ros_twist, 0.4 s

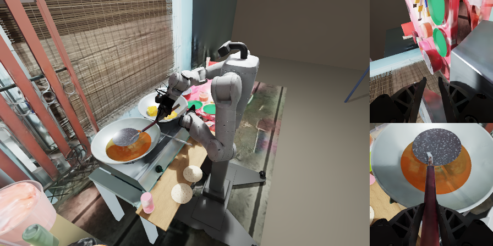R 353 266 501, 37 41 -83, 74 -67 -1, 20. L 284 -78 377, 39 -88 -29, 14 36 -92, 24. Camera -119 907 1103, 33 -71 -62, -91 -42 0

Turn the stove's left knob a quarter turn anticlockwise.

right_twist: {linear: {x: 0.000, y: 0.000, z: 0.000}, angular: {x: 0.00, y: 0.00, z: 0.00}}
right_gripper: {position: 0.000}
left_twist: {linear: {x: -0.055, y: 0.154, z: 0.082}, angular: {x: 0.35, y: -0.70, z: -0.14}}
left_gripper: {position: 0.024}
